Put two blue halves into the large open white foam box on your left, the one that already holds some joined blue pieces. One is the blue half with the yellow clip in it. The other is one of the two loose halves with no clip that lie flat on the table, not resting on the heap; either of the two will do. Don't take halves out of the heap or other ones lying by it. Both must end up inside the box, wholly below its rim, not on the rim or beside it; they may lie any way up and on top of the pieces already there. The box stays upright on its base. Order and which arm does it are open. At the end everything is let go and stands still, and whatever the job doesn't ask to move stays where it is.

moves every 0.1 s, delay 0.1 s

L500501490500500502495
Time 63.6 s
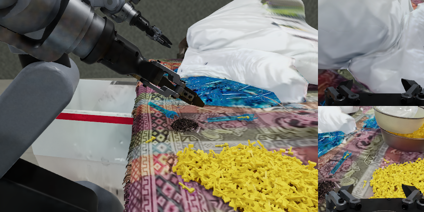C522 R510544359578553534543495410090e369501333 L517544525582556491487504401090e363496532

L500501479500499504500
L501500466500499504491e515498513
L501500459500499505493e522491523
L500501457500500506490
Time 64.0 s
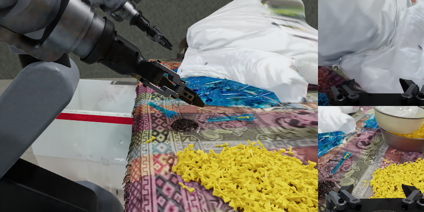C522 R510544359578553534543495410090e369501333 L517546517579561494490504401082e368497535

L502500457500501506493
L503501458500501506491e545493528
L503502458500500506494e550499522
L504502459500500505491
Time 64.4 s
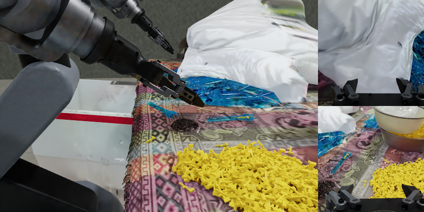C522 R510544359578553534543495410090e369501333 L517547502573569496492503400071e383495545

L505501458500500505493
L506502455499500506490e559522498
L508501453500500506493e563526491
L510503453500499506490
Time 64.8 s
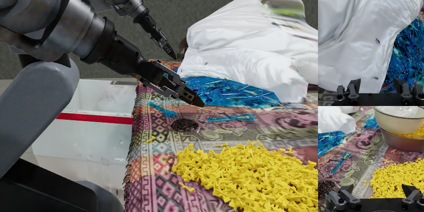C522 R510544359578553534543495410090e369501333 L518550486566575497494502400060e405503545

L511504450499500507493
L511505454499500507492e565513479
L512504460499499505495e583467507
L512504466500499505493
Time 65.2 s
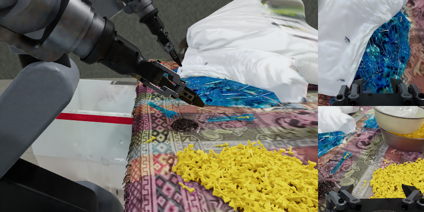C522 R510544359578553534543495410090e369501333 L521552466557582496496499400050e431512536

L513505471502500505495
L518507460501499506492e581454480
L522509453501498508494e579459465
L530511450502498508492
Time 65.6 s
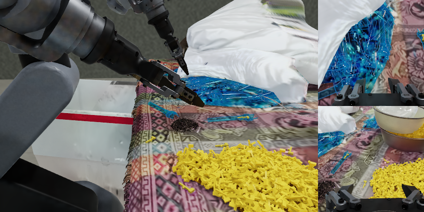C522 R510544359578553534543495410090e369501333 L525556450548587496499497400041e462496533

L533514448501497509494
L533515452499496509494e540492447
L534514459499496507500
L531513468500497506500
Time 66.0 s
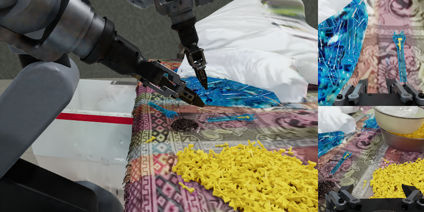C522 R510544359578553534543495410090e369501333 L536561428537593497502496400033e483490513

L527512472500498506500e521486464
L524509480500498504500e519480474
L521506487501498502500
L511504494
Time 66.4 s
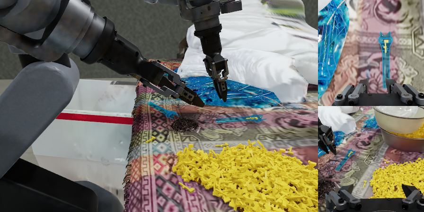C522 R510544359578553534543495410090e369501333 L545566417530595497505495400032e491486500

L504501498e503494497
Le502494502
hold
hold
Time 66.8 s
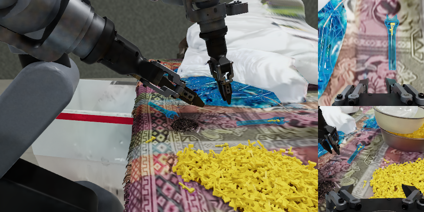C522 R510544359578553534543495410090e369501333 L547567416529596498506496400032e492484497

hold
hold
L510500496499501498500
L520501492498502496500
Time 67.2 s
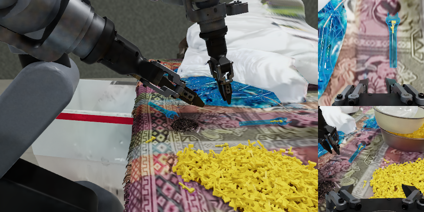C522 R510544359578553534543495410090e369501333 L548567416530595497505495400032e493484497

L531504488497504494500e506490492
L537507485497505492500e506492488
L536513489498504493500
L528520489498503495500
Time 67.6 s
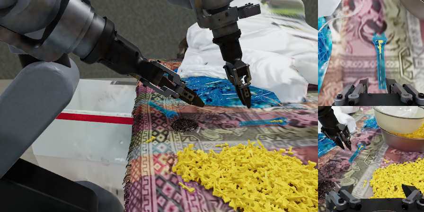C522 R510544359578553534543495410090e369501333 L561568410538592490499490400032e494482493

L518524495499501497500
L509524497500501499500
L503519499
L500514500e496511497
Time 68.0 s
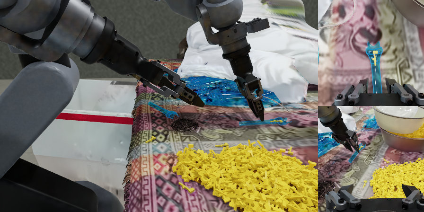C522 R510544359578553534543495410090e369501333 L569576407542590488496489401032e494485489

L499507500500500500467e496509500
L498503499499500500467
L499500499500500500479
L499501500500500500485
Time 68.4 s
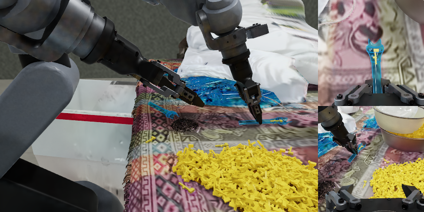C522 R510544359578553534543495410090e369501333 L569579407542590488496489401015e493487489

L499501500500500500485
L499501499500500500485
L499493500
L499485501
L499475502
L498470504
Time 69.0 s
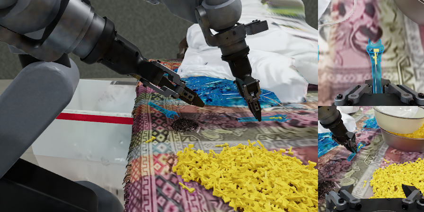C522 R510544359578553534543495410090e369501333 L568575408542590488496489401015e493486490

L496472505
L495476505
L497487503
L499495500
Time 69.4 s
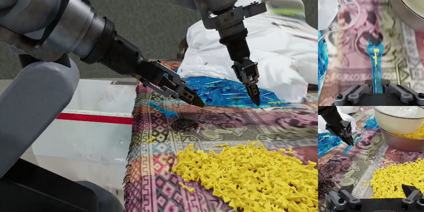C522 R510544359578553534543495410090e369501333 L566566410542590488496489401015e494483494

hold
hold
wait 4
L489498500
L479497500500498501490
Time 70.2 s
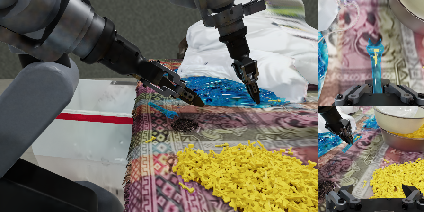C522 R510544359578553534543495410090e369501333 L566565410543590488496489401015e494483495

L463495498499497502490
L453494499499496502490
L442493502499496502490
L435492506499496503490
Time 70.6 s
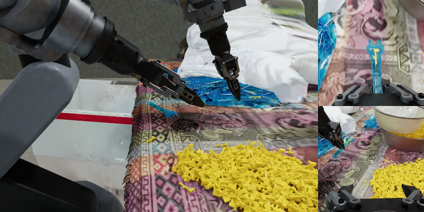C522 R510544359578553534543495410090e369501333 L550563412541591491503489401015e492484500

L433493515499495504490e494494524
L435493521499494504490e494489527
L443494534500495503490
L446497540499495503490
